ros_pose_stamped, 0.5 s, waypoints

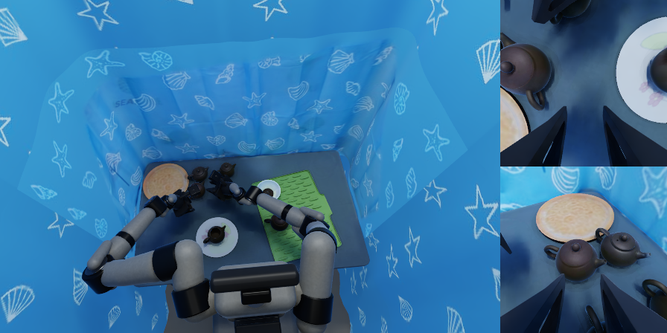R 496 164 101, 38 81 -45, 90 -43 -1, 37. L 409 250 94, 17 -40 -90, -92 -39 0, 38. Camera -96 5 1268, 51 -2 -86, -7 -100 -2
right_pose: {position: {x: 0.4964, y: 0.1639, z: 0.1007}, orientation: {x: -0.722, y: -0.453, z: -0.441, w: 0.281}}
right_gripper: {position: 0.0367}
left_pose: {position: {x: 0.4087, y: 0.2497, z: 0.0940}, orientation: {x: 0.812, y: -0.538, z: 0.186, w: 0.125}}
left_gripper: {position: 0.0379}

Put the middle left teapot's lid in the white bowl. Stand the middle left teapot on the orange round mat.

right_pose: {position: {x: 0.4970, y: 0.1864, z: 0.0995}, orientation: {x: -0.721, y: -0.426, z: -0.472, w: 0.277}}
right_gripper: {position: 0.0375}
left_pose: {position: {x: 0.4660, y: 0.3098, z: 0.0923}, orientation: {x: 0.844, y: -0.420, z: 0.296, w: 0.154}}
left_gripper: {position: 0.0373}
